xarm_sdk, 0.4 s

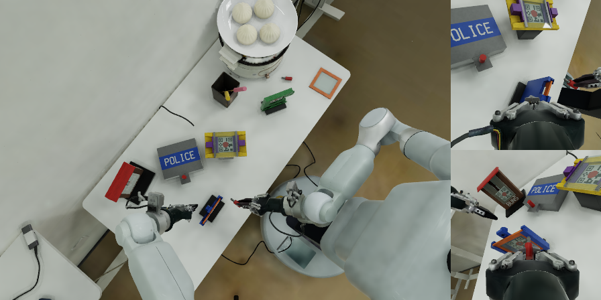R 379 153 140, 70 47 -54, -1 -75 -66, 14. L 498 253 169, -25 -43 -87, -81 -40 43, 0. Camera 434 161 1176, 10 -13 -99, -80 -60 0
right.set_servo_cartesian([379.3, 152.9, 140.1, -129.5, -31.6, -33.0])
right.set_gripper_position(130)
left.set_servo_cartesian([497.6, 252.5, 169.2, 153.7, -14.5, -56.8])
left.set_gripper_position(0)

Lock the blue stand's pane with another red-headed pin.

right.set_servo_cartesian([388.0, 196.2, 145.4, -127.1, -30.8, -33.7])
right.set_gripper_position(0)
left.set_servo_cartesian([498.7, 251.0, 169.0, 153.4, -15.0, -56.5])
